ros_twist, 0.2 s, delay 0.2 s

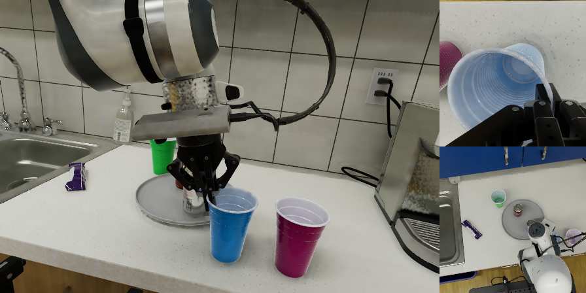R 374 -179 100, -1 -25 -97, 0 97 -25, 6. Camera -28 -254 333, 94 16 -30, 19 -98 9

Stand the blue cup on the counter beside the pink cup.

twist: {linear: {x: 0.002, y: 0.002, z: -0.001}, angular: {x: 0.00, y: 0.00, z: 0.00}}
gripper: {position: 0.003}
